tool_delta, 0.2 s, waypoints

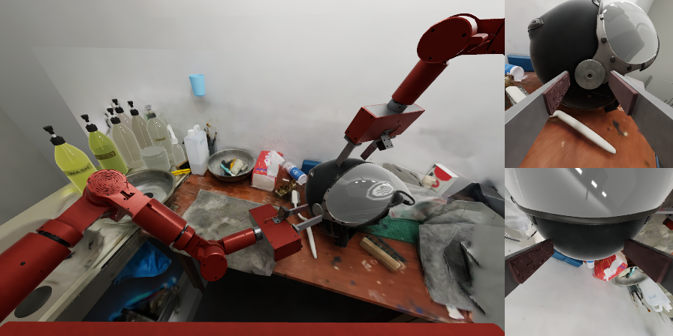R 304 289 429, -11 97 23, -93 -2 -36, 94. L 178 421 327, 92 0 39, 37 -26 -89, 53. Base. Head 0 38. Camera 541, 0 61 79, 100 0 0

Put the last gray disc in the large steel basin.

R500500500500500500501 L500503509499500500501 B500500500 E500500
